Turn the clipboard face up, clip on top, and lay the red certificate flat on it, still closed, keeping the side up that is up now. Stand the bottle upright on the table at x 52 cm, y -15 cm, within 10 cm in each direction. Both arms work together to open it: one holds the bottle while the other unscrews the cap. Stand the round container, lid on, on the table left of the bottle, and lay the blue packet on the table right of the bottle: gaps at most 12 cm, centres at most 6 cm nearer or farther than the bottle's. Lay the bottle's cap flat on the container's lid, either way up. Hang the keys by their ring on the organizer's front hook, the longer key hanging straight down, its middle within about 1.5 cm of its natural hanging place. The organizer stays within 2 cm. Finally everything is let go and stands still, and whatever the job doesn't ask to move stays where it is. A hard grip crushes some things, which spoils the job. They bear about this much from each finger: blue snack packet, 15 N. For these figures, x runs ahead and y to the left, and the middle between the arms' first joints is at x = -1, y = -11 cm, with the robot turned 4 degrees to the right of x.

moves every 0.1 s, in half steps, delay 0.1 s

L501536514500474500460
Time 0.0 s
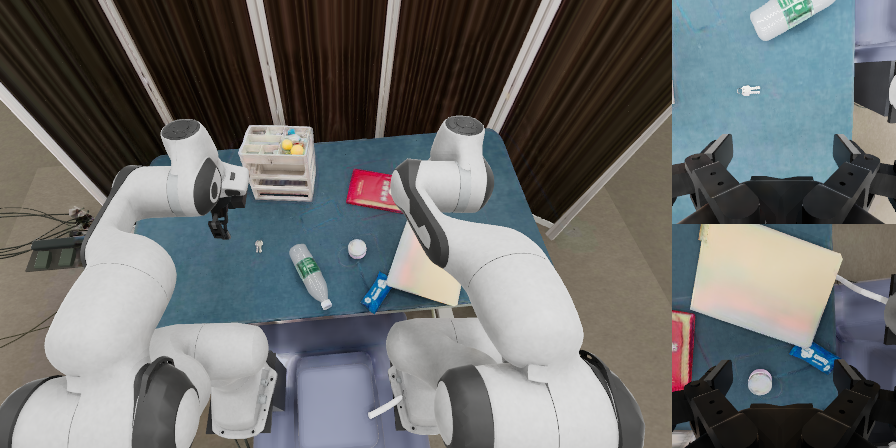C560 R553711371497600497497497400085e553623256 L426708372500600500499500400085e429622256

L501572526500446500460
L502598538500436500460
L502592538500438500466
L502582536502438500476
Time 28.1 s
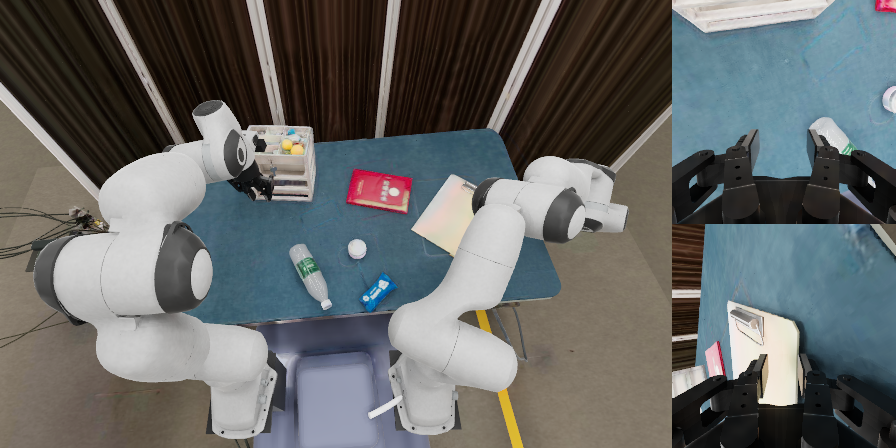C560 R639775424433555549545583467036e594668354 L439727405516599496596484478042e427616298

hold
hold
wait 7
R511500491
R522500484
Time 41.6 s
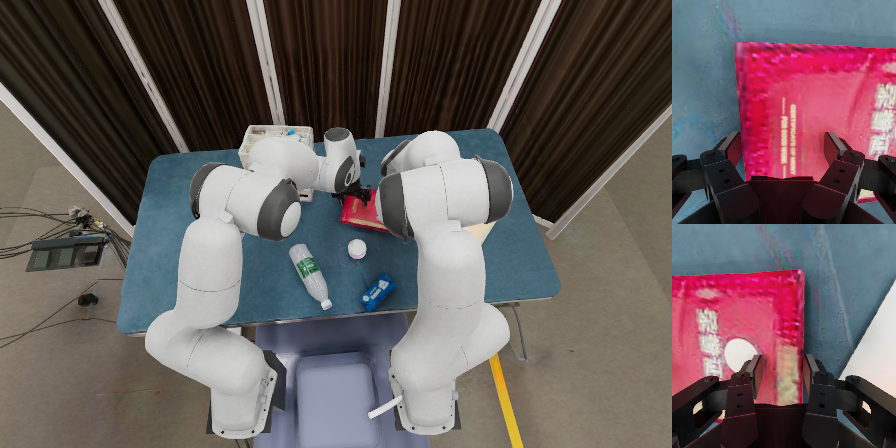C560 R551772419475596507594526476036e541630336 L509773429515599496596485476070e454645346

R517466494 L554472485
R537480496500496504500 L572486481500496500500
R544488498500490504500 L579494478500490500500
R541496508500480504500 L573502473500482500500
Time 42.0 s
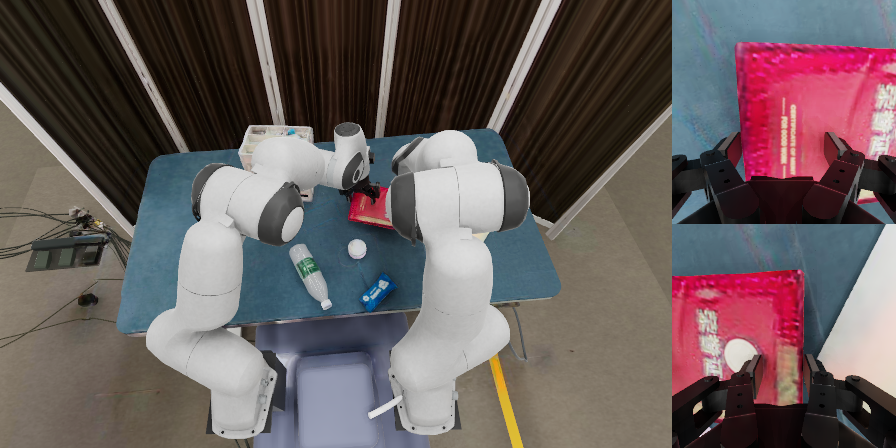C560 R561767417474596507594527479036e545628334 L519768426514599497597486479070e457643343

R532498517498474502500 L563502472500476498500
R522498522498472502500 L557498474500472498500
R522498518500470502500 L557498472500472496500
R523498514500472504500 L561496470500472496500
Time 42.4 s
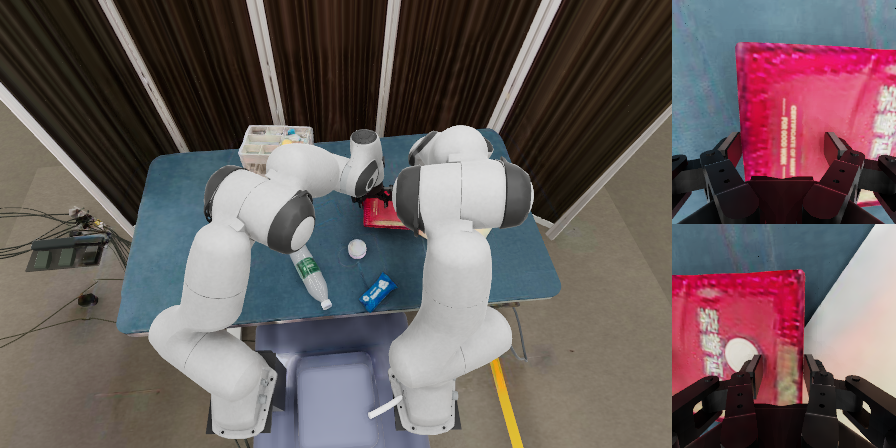C560 R570767420474597502596526496036e548630337 L527769422514599499599486496070e462644341

R521498514498472504500 L561496470502472496500
R518498516498470504500 L561496474502472498500
R517500516498470504500 L561496474502472498500
R517500512498472504500 L563496476502472496500
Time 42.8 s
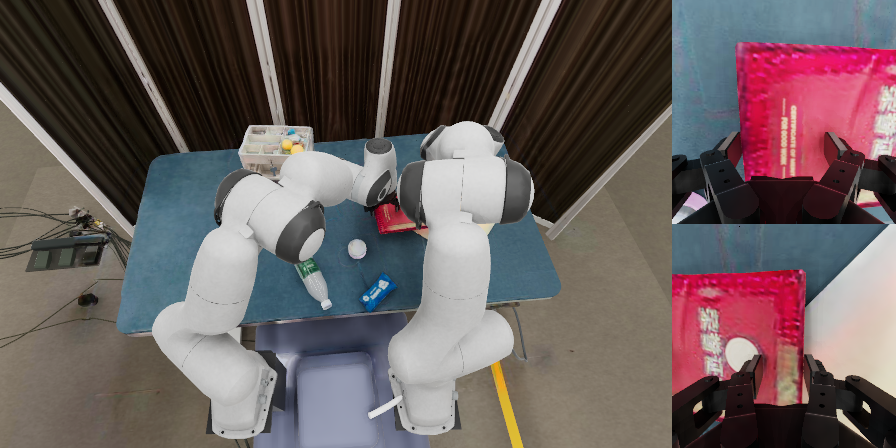C560 R578767423474597496595526516036e550633342 L536769416513599502598487516070e467644337

R519500512498472502500 L564498478502472496500
R515500512498472502500 L564498480502472496500
R515500510498472504500 L564498480502472496500
R515500508496472504500 L566496483502474496500
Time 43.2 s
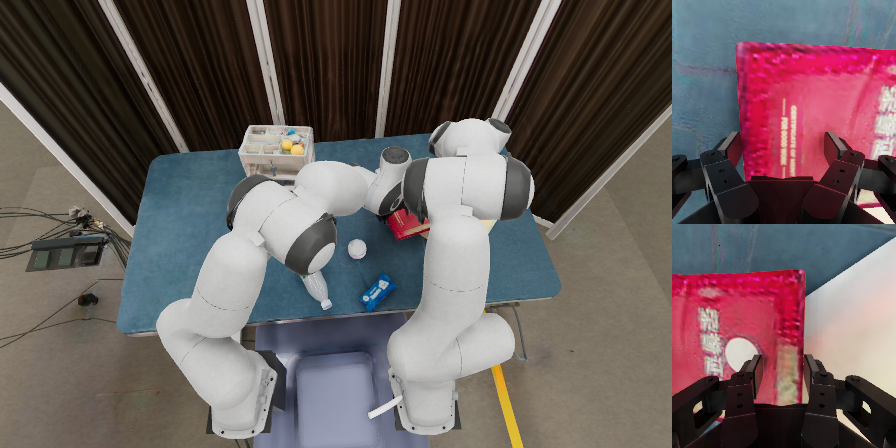C560 R586767426476597492590525535036e553637346 L546769410512599504592487536070e473645333

R516500506496472504500 L568496485504474496500
R512502505496472504500 L568496487504472498500
R512502503498472504500 L566494485502472498500
R512502501496472504500 L568494487502472496500
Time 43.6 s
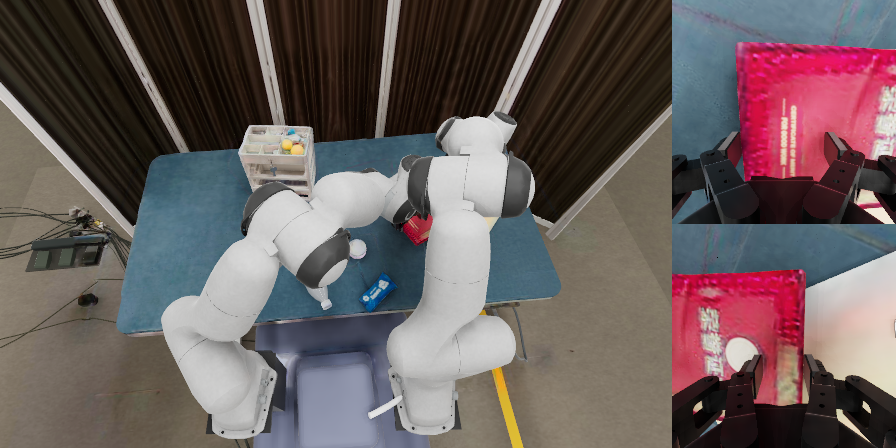C560 R592767429478597486581526553036e556641350 L557770405511599507583487554070e479648329

R512500501496472504500 L567494491504472496500
R512502501496472504500 L567498491504472496500
R514502499496472502500 L569496491504472498500
R517504494496476502500 L565496494504478498500
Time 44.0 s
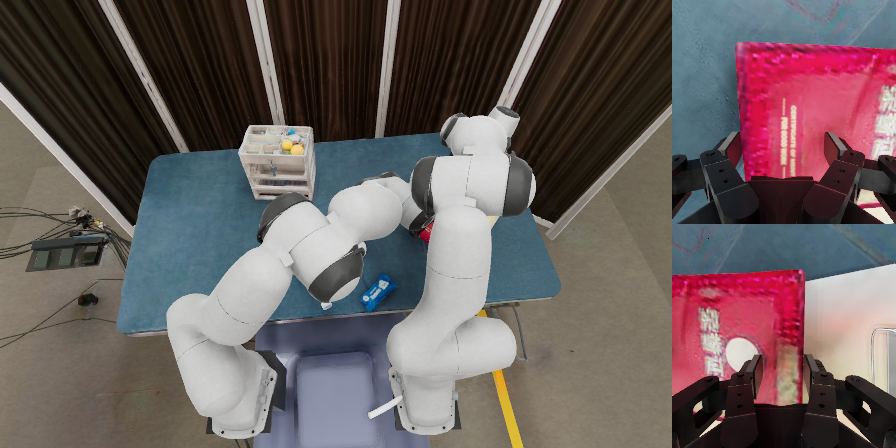C560 R598767431481597482568526568036e559644353 L568770400509599510570487570070e485652325

R517504492496482504500 L558498500504484498500
R505504488496492504500e508504503 L535498508502492496500e512520505
R503504488496494502500 L527498509502494496500
R493502489496496502500e498500500 L517496512502496496500e499508512
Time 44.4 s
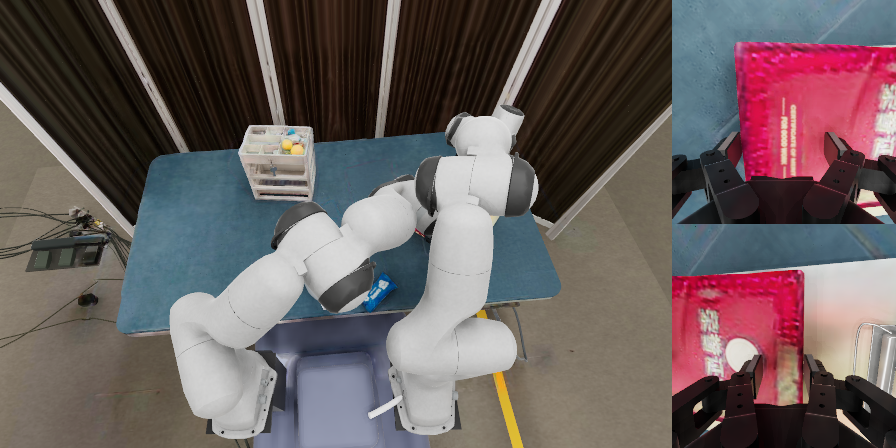C560 R603768431483597480561526575036e561646354 L577771397508599511562487577070e490657323

R497502488496496502500 L523496506504496496500
R506506484496496502500 L528500505
R501504488e504502500 L521498510e503512508
R501504486 L521498508
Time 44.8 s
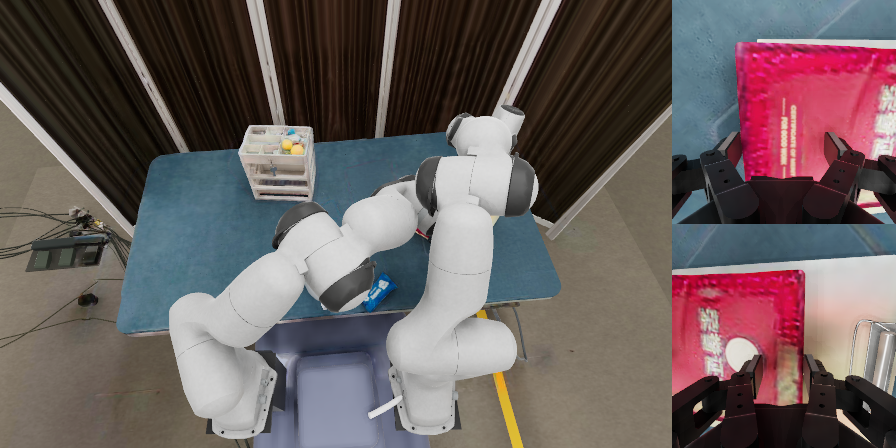C560 R605769431484597480559526577036e562647355 L580771396508599511560486578070e491658324

R499504486 L517498510
R504504484 L521498510
R506506484 L523500508
R503506486 L523500508
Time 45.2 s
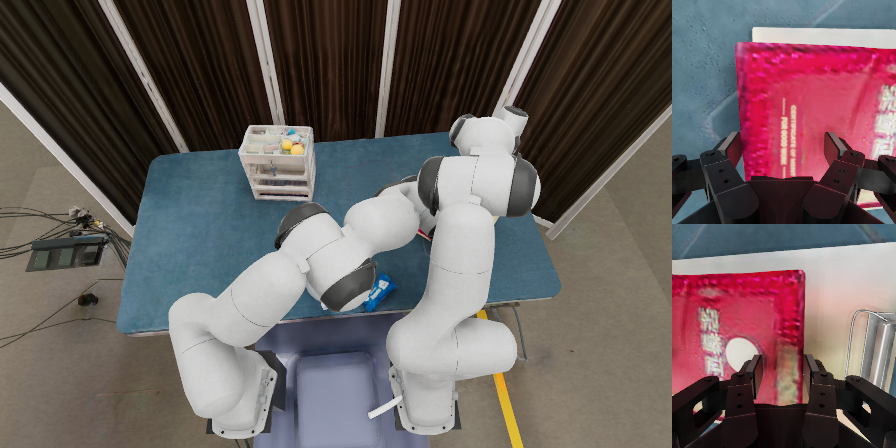C560 R607769430484597480559526577036e563647355 L582772396508599511560486579070e491659324

R501506486 L523498510
R497504488 L517496512
R493502487 L511496513
R489500489 L507494513
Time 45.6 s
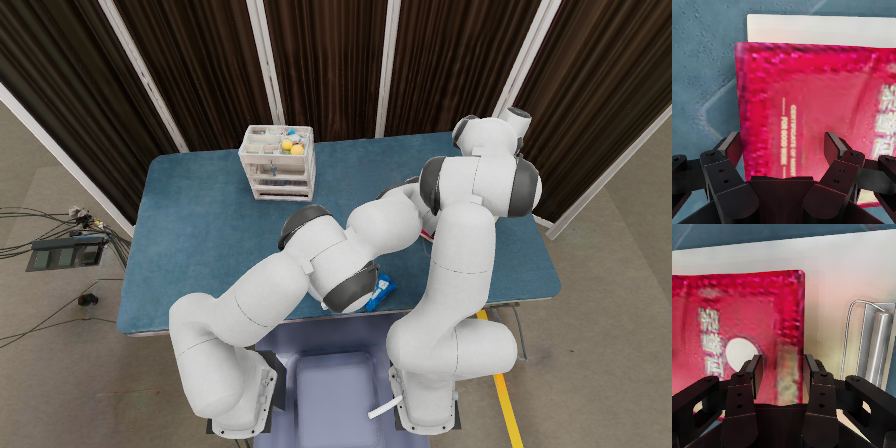C560 R609770430484597480559526577036e564649356 L584772395508599511560486579070e493662324

R487500489 L507494511
R487502487 L507494511
R489502487 L507494511
R489500487 L507494511
R489500487 L507494511
R489500487 L507494511
R489500487 L507494511
R489500487 L507494511
R489500487 L507494511
R489500487 L507494511
R494510495 L512504519
R500520504 L517512528
R503528508 L521520534
R503528508496502504500 L519520532
R496518500 L516512524
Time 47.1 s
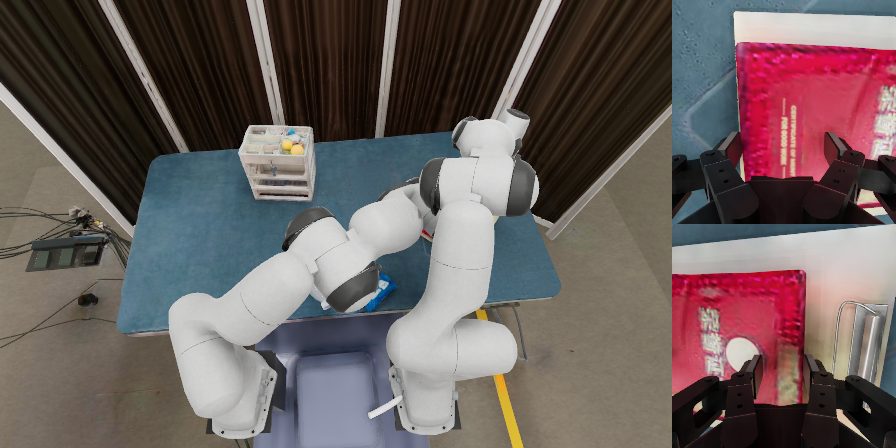C560 R611774432485597480559526577036e565651358 L585776398508599512560486579070e494666326

R493512493 L512506517e513522495
R489506489 L509500513e509512493
R489504489 L509496511
R494504497 L504496504
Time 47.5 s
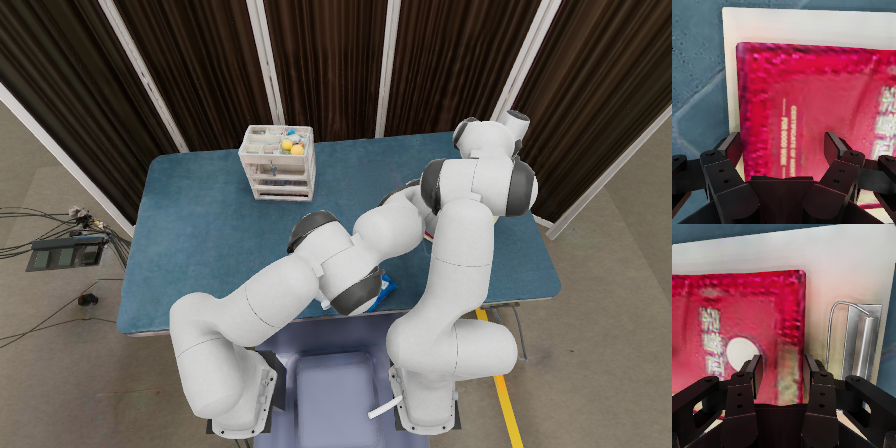C560 R612776433484597479559526576036e566654359 L586778399508599511560486578070e495669325

R500506504 L496498500
R500506504e508510505 L496498498e496488498
R507492509 L491488491
R505490507e504500498 L493490493e492484499
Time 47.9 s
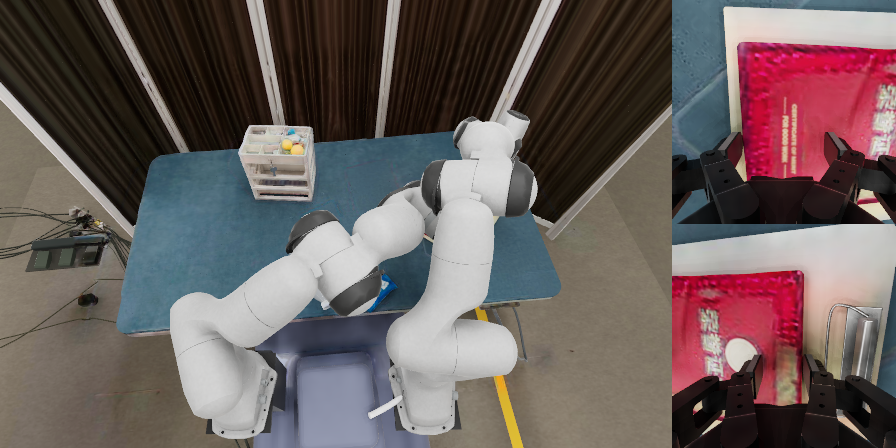C560 R612777434483596478559528576036e566656360 L586778398509599513560484578070e495667325

R509482511 L489484489
R505490507e502502500 L495492493e492486501
R506494505e502502500 L494496495e491490507
R506470503 L494468497
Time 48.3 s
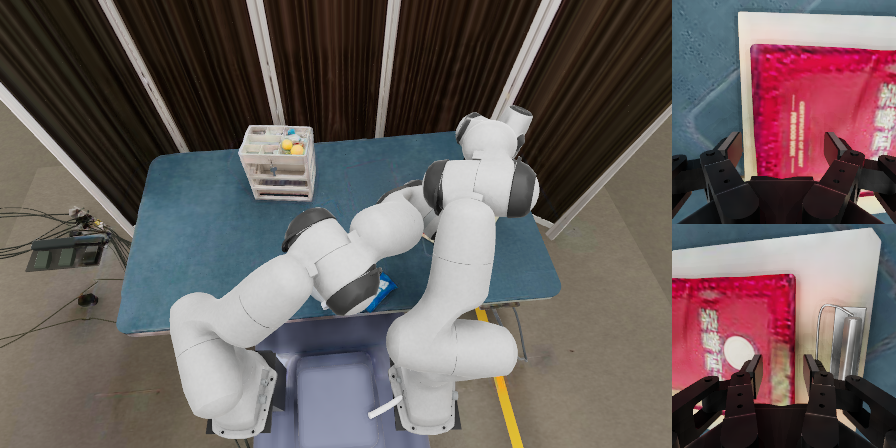C560 R613774435482596478559528576036e567656360 L584775397509599513560485578070e493663324

R504470502e499488494 L496470498e486478503
R505444507 L493446491
R504468500 L495474493
R502486500 L494488497
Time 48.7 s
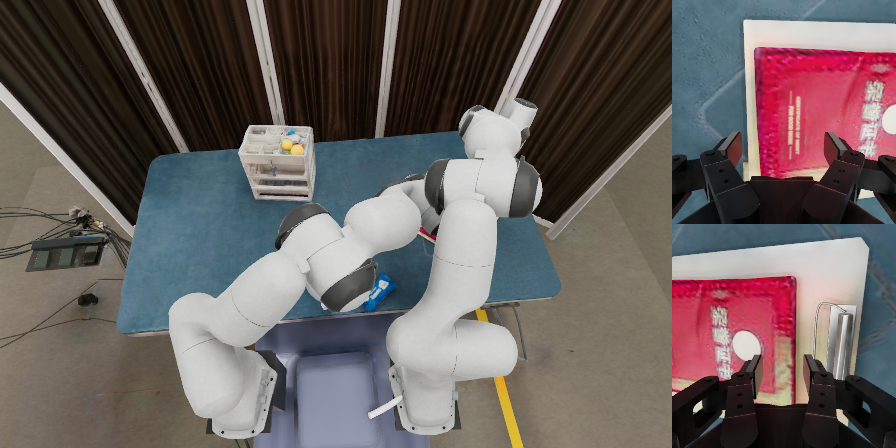C560 R614767437482596478559528576036e567654359 L584768396509599513560484578070e491659324

L496504500
L498506500
hold
hold
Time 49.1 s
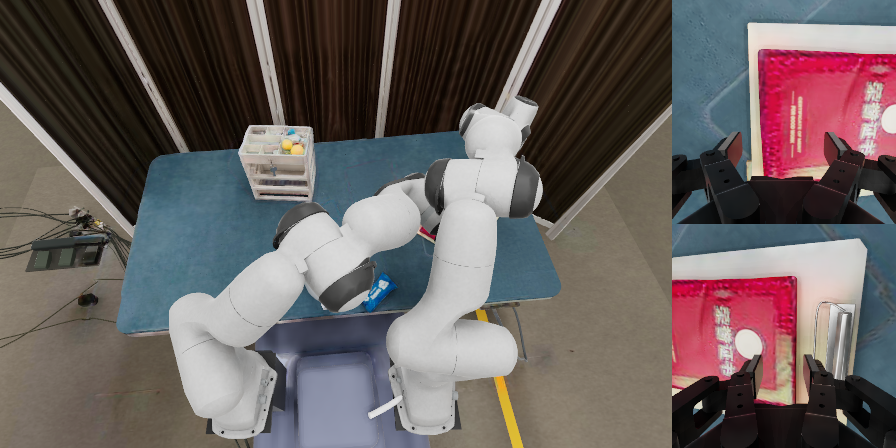C560 R614766436483596478559528576036e567653358 L583768395509599513560485578070e490657323

hold
R487446491500528496500 L476456481500526504500
R472396481499556492500 L451412463499548506500
R456372474499566490500 L423406442497560506500
R453394469497566492500 L412438439497564506500
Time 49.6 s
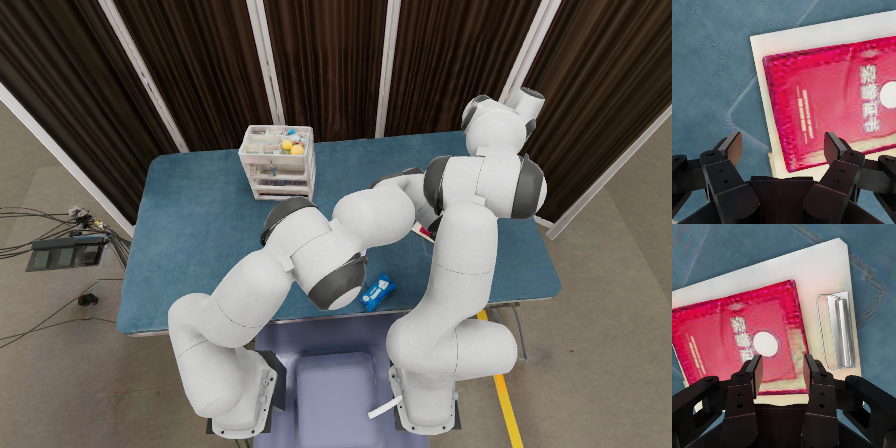C560 R611753435482597482578525557036e564645352 L578756391509599511577486562070e484648321

R455434469497564490500 L412492435497566506500
R455442469499564490500 L418498437499566506500
R449442467499564490500 L414494435499564506500
R449448465497564490500 L414494435499564506500
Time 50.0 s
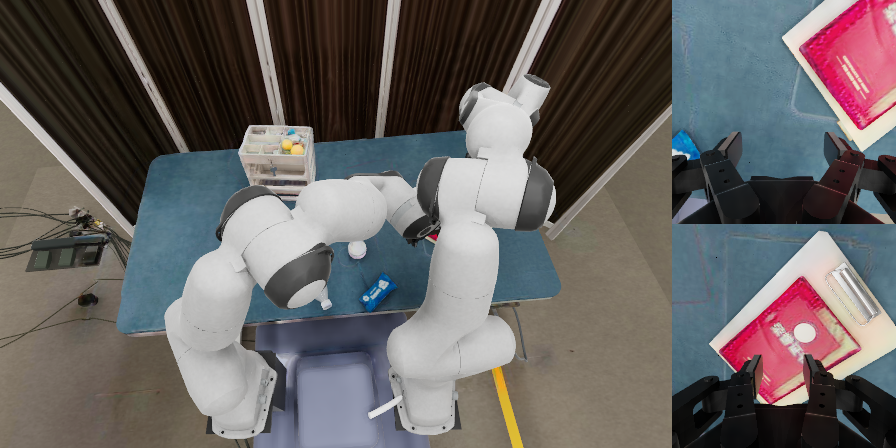C560 R601736429481598490597520513036e558631338 L561752378508600505598492518070e470633317

R449456465497566488500 L412502435499566506500
R449458465499566488500e505456410 L414502437499566506500
R447458463499564488500 L418508437497564506500
R451456463499564490500 L418514439497562506500
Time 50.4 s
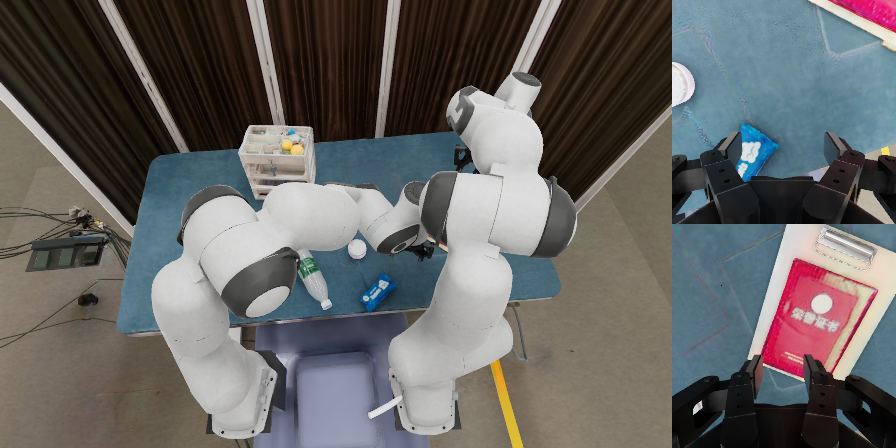C560 R589725421487599497591511459036e557621319 L541752363504600502593497464070e458624310

R451458465497566490500 L433534449498554504500
R449458467497566490500 L444544458500546502500
R449458465497564488500 L465554472500534502500
R449456465499564488500 L476556483500524502500
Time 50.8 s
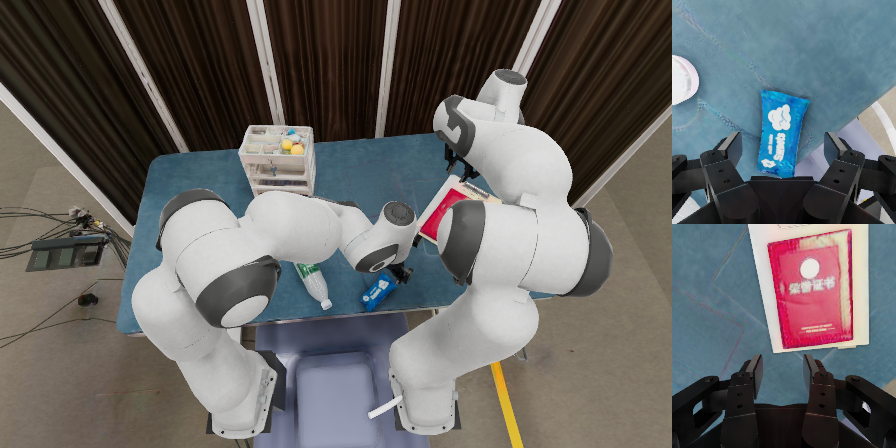C560 R580717415492600500566505425036e560617305 L530759354501600500577499437070e454622307

R449456463497564488500 L485558490500520502500
R449456463497564490500 L483558490500520502500
R472476477499538494500 L489534493500512500500
R495494491500510498500 L496508500
